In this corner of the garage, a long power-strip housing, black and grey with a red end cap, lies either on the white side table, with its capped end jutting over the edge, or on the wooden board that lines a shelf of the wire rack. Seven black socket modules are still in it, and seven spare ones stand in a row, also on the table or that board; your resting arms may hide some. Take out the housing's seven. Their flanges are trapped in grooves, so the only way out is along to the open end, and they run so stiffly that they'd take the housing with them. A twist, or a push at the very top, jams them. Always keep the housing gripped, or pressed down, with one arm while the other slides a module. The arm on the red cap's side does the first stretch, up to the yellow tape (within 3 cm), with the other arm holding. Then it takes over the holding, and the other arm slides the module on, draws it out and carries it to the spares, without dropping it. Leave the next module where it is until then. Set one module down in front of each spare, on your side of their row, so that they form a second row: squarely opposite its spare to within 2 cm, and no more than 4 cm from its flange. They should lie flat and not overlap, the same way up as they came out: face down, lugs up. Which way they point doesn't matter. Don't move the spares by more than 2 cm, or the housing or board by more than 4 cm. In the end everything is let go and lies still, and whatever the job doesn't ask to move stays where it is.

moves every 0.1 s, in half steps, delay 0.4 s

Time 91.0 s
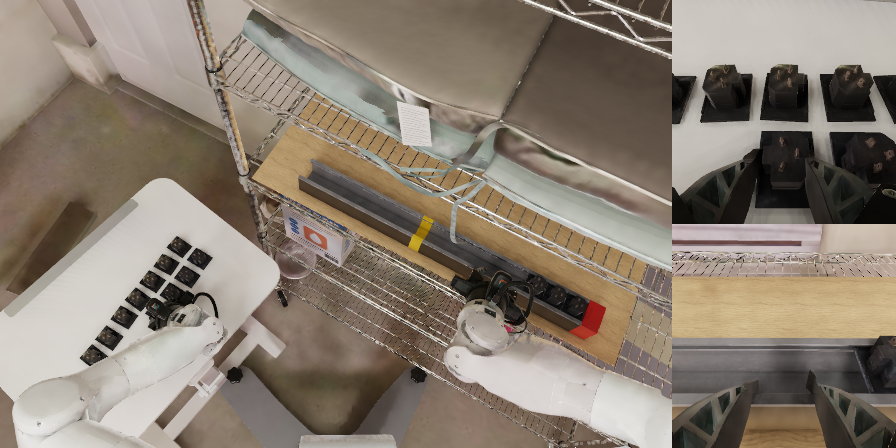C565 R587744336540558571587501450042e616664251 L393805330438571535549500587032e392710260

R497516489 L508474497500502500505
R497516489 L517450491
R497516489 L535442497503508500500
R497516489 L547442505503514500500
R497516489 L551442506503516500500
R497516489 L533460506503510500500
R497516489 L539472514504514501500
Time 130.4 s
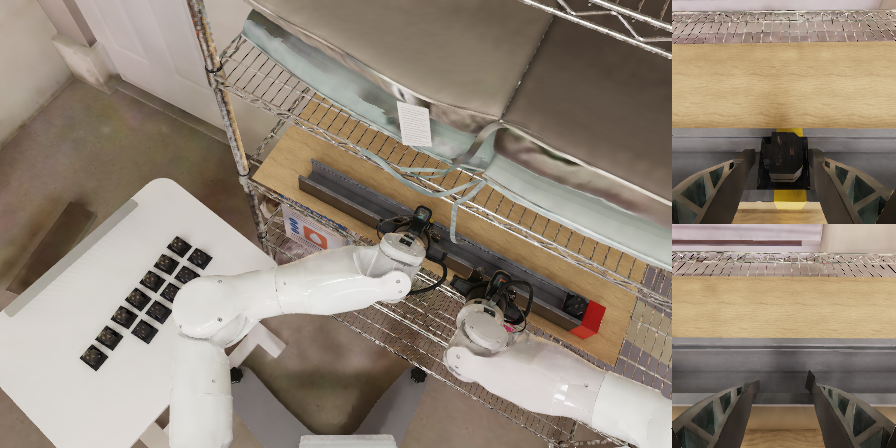C565 R587744336540558571587500450041e618667251 L551741362535570562588500452044e452703303

R500516489 L460502523
R500516489 L438502535
R500516489 L435500535
R500516489 L431500537
R500516489 L456500524
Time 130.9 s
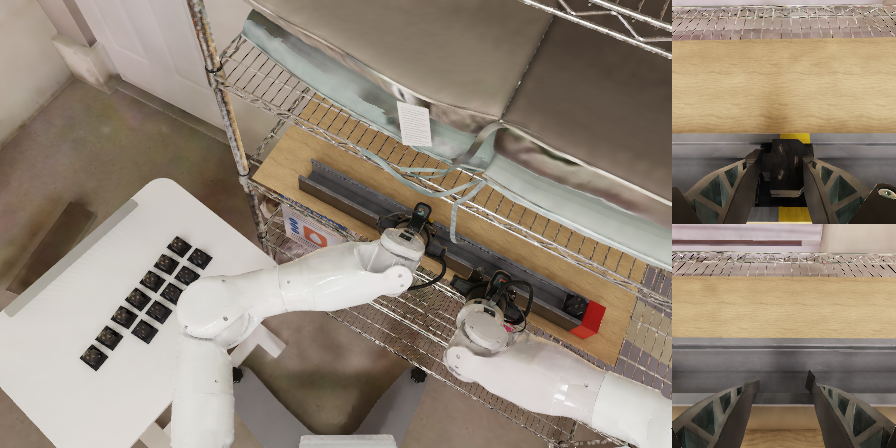C565 R587744336540558571587500450041e618667251 L548743366535570562587500452029e451704303

R500516489 L456500524e471510493
R500516489 L446498529e466510490
R500516489 L429500538
R500516489 L454498526
R500516489 L451500526
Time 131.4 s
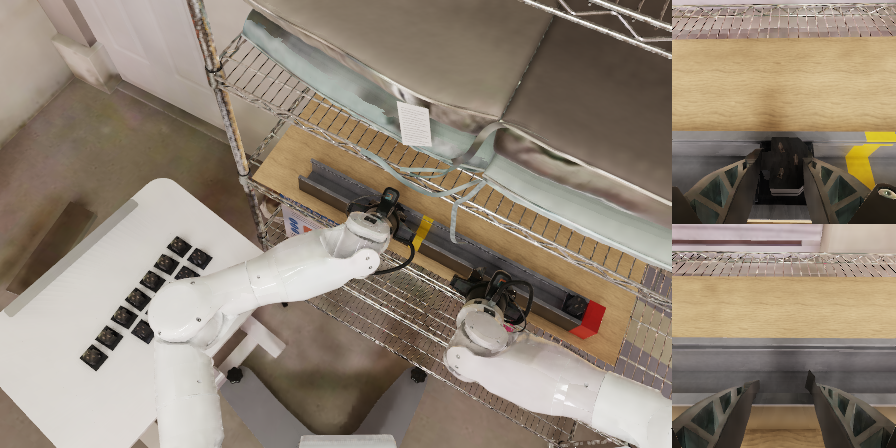C565 R587744336540558571587500450041e618667251 L535744373535570562587500451029e440704301

R500516489 L445500530
R500516489 L427500541
R500516489 L453498527
R500516489 L451498526
R500516489 L445498530e476480491
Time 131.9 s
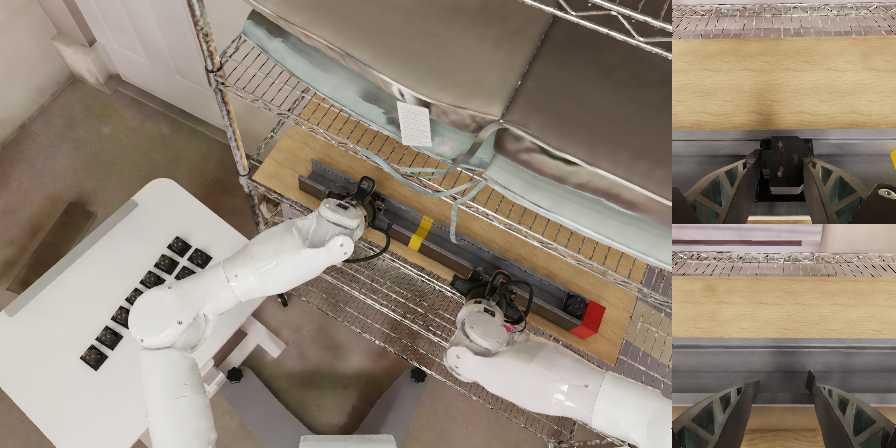C565 R587744336540558571587500450041e618667251 L521744381535571562587500451029e433704299

R500516489 L425498543e473476488
R500516489 L449498529
R500516489 L449500526
R500516489 L443500529
R500516489 L425500540
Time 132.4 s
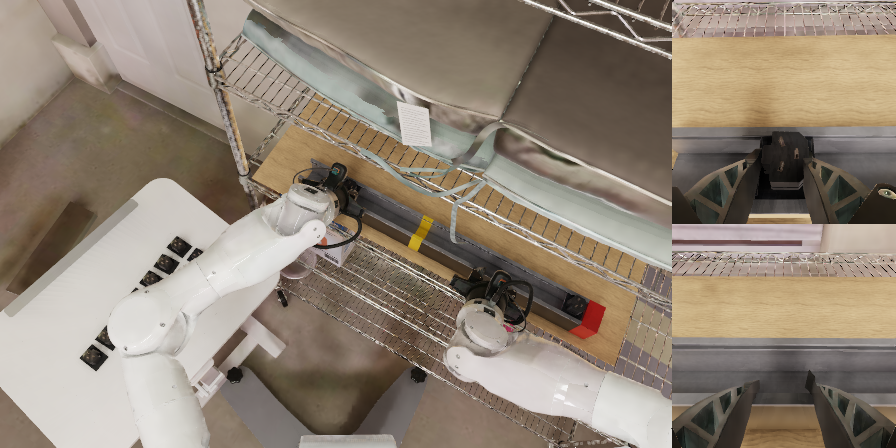C565 R587744336540558571587500450041e618667251 L508743388535570562587499451029e426702296

R500516489 L453500524
R500516489 L454500526e493480496
R500516489 L446500532499500501495e493476496
R500516489 L439498534
R500516489 L440500532501498501486
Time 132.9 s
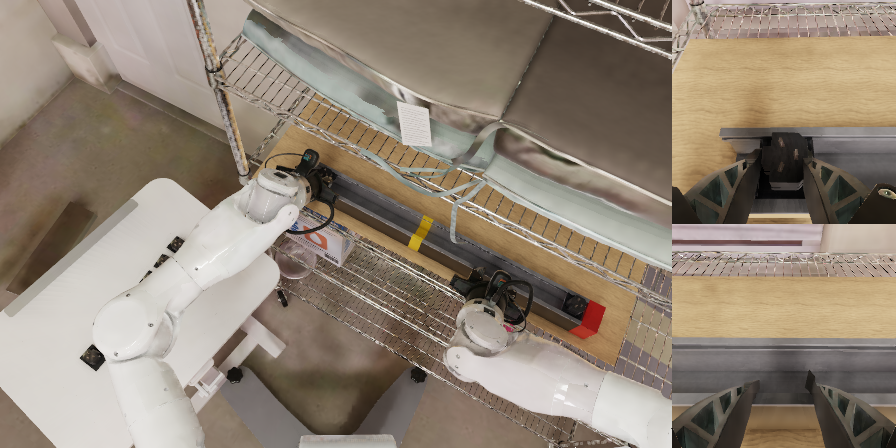C565 R587744336540558571587501450041e618667251 L495743395535570562588500452029e422700295

R500516489 L438500535500498500486
R500516489 L442500531500496500487
R500516489 L448498503501492501490
R500516489 L451496479500490500490
R500516489 L456496456500486500490e446494464
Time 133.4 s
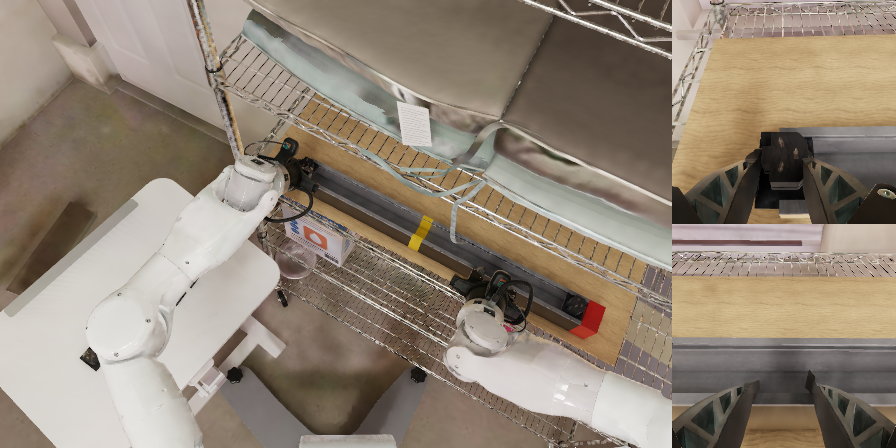C565 R587744336540558571587501450041e618667251 L483744402535571561587499451029e420697293

R500516489 L465500441500484500490e445496457
R500516489 L470500432500484500490
R500516489 L481500453500488500490
R500516489 L481502453500488500490
R500516489 L472504444500484500490
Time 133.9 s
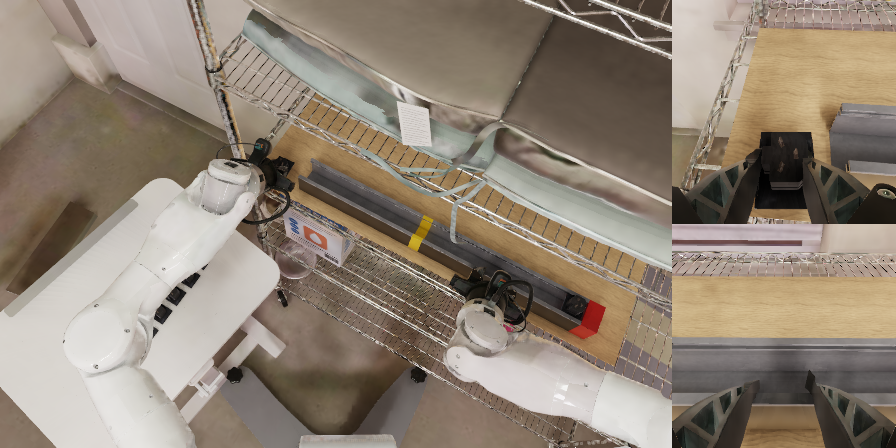C565 R587744336540558571587500450041e618667251 L470743397527571565592500461029e412696287

R500516489 L464508436500482500490
R500516489 L480506454500490500490
R500516489 L476510456500488500490
R500516489 L465514449501480499490
R500516489 L459522441499478499490
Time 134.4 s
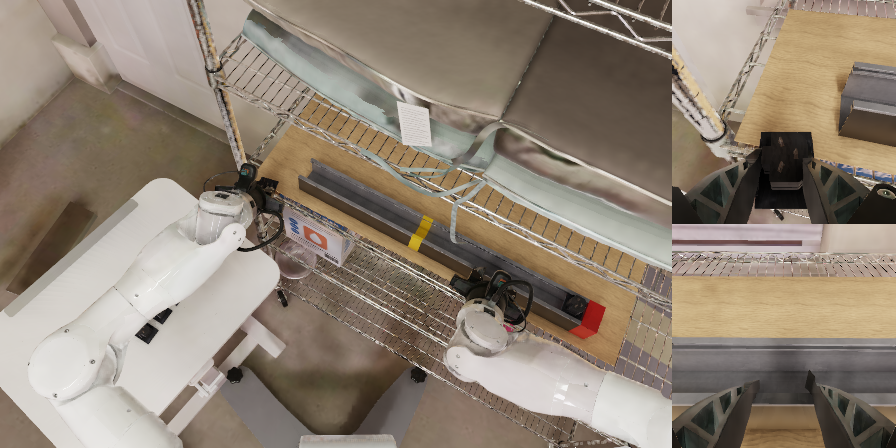C565 R587744336540558571587501450041e618667251 L462744383517571569597500476028e402697278

R500516489 L476516458497488500490
R500516489 L473518461500486500490
R500516489 L463524455500478500490
R500516489 L457534444497476500490
R500516489 L473522461500486500490e486516474
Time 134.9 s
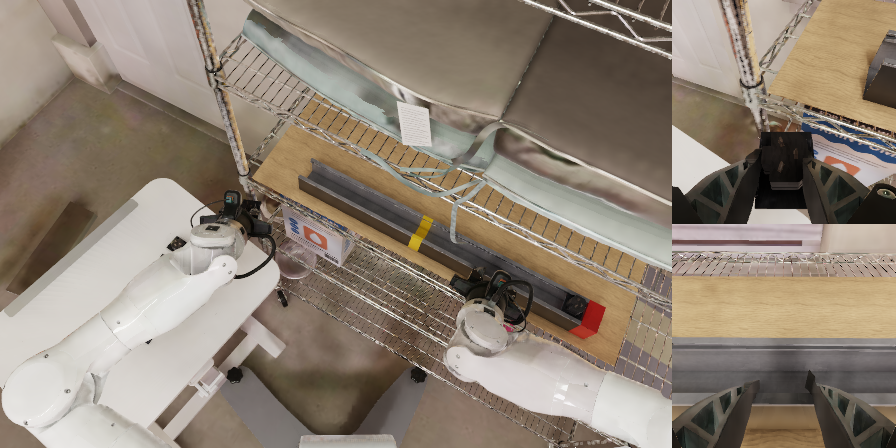C565 R587744336540558571587501450041e618667251 L454747372507571570599500490028e396698269

R500516489 L470522462500486500490e488518472
R500516489 L461524456500480500490
R500516489 L456532448500476500490
R500516489 L472524463500484500490
R500516489 L472524463499486501490
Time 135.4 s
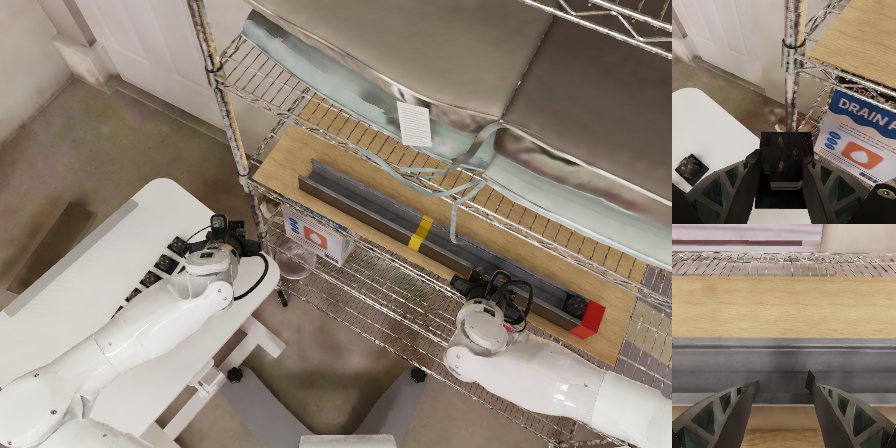C565 R587744336540558571587500450041e618667251 L445753361495571571600500507028e392700262

R500516489 L460526458500480500490
R500516489 L453534448499478499490
R500516489 L469524463500484500490
R500516489 L470522464499484501490
R500516489 L463526455499480501490
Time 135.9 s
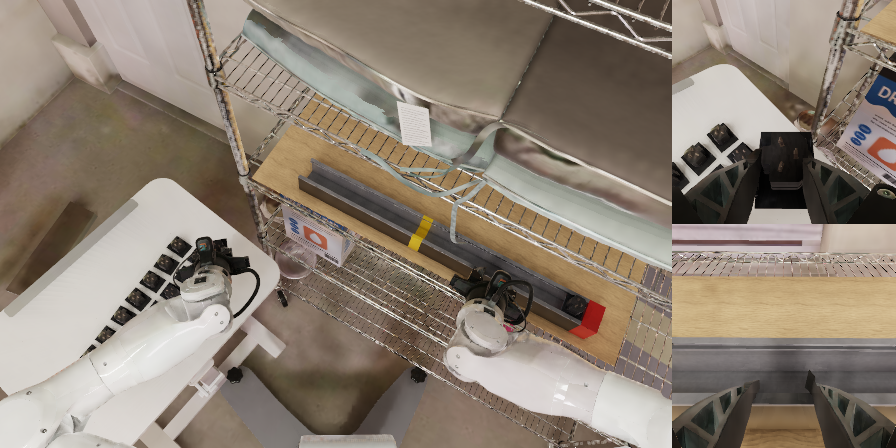C565 R587744336540558571587500450041e618667251 L435759351482570569597500526028e389701255

R500516489 L454532447500478500490
R500516489 L469524463500486500490
R500516489 L469524463499484501490
R500516489 L461526456500478500490
R500516489 L456534448499476499490
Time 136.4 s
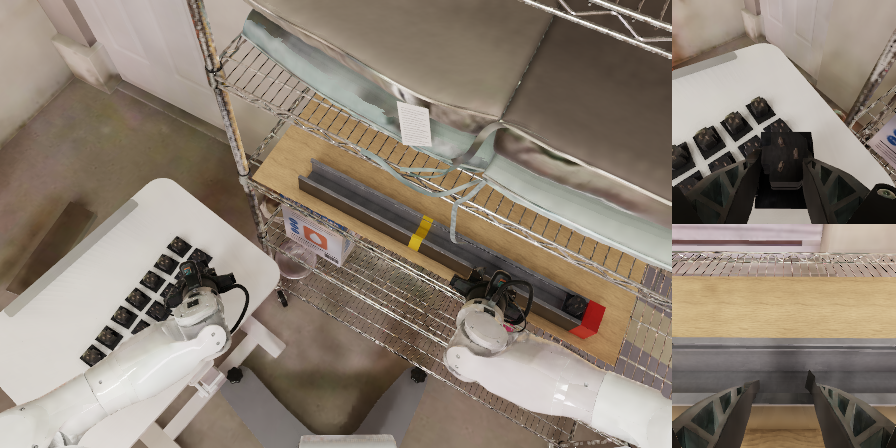C565 R587744336540558571587501450041e618667251 L425766340470570565591499542028e387701249

R500516489 L469522463500484500490
R500516489 L469522463499484501490
R500516489 L460526455499480501490
R500516489 L454532447497478500490
R500516489 L469522463500484500490
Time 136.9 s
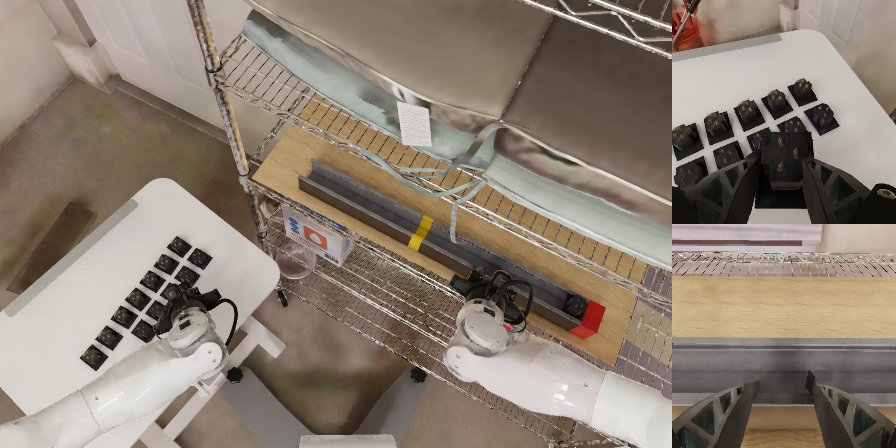C565 R587744336540558571587501450041e618667251 L416772330460571559582499557028e386701243

R500516489 L467522464500484500490
R500516489 L461528456500480500490
R500516489 L457530452499478501490
R500516489 L466522463499484501490
R500516489 L473518470500488500490
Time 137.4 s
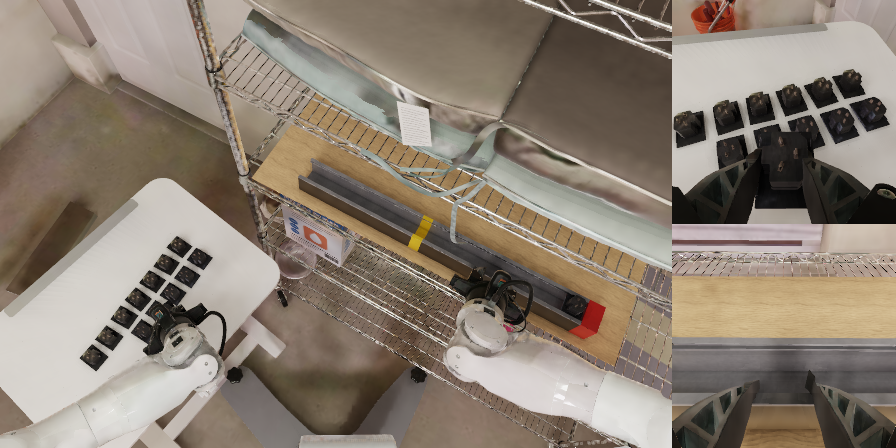C565 R587744336540558571587501450041e618667251 L407778320451571551572499570028e386700239

R500516489 L478516474500488500490
R500516489 L479514478500490500490
R500516489 L482510484500492500490
R500516489 L487508485499494501490
R500516489 L488506486499494501490
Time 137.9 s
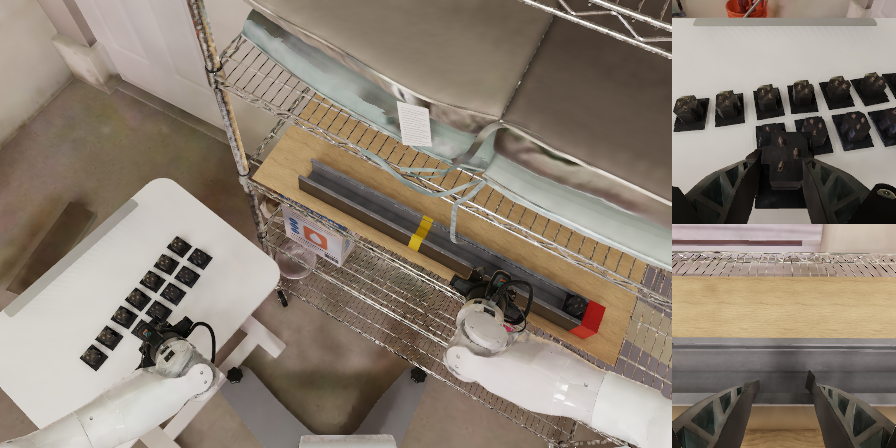C565 R587744336540558571587501450041e618667251 L399784311444571543561500580028e385700236

R500516489 L490506488
R500516489 L488506489500496500490
R500516489 L488508489500494500490
R500516489 L491506492
R500516489 L497504494
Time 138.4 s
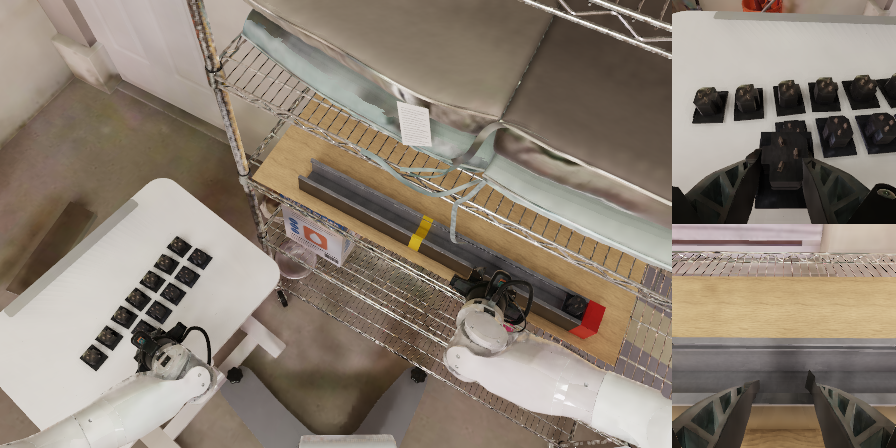C565 R587744336540558571587501450041e618667251 L396786308441571540556500583028e385699235

R500516489
R500516489
R500516489
R500516489
R500516489
